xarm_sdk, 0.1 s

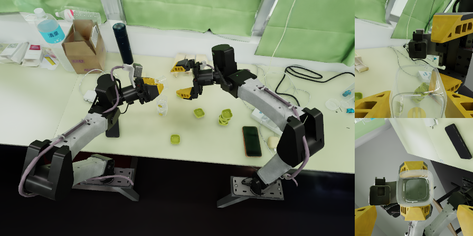R 305 47 276, 2 95 -30, -46 -26 -85, 79. L 295 117 262, 49 -87 -2, -74 -43 51, 46. Camera -161 25 852, 48 1 -88, 7 -100 2
right.set_servo_cartesian([305.0, 47.1, 275.5, -109.7, 25.5, -9.8])
right.set_gripper_position(713)
left.set_servo_cartesian([295.0, 116.7, 262.1, 92.6, -59.3, 27.3])
left.set_gripper_position(419)

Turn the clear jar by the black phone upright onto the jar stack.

right.set_servo_cartesian([305.0, 46.9, 275.3, -109.7, 25.5, -9.8])
right.set_gripper_position(712)
left.set_servo_cartesian([295.7, 113.8, 262.9, 91.5, -58.7, 28.5])
left.set_gripper_position(322)
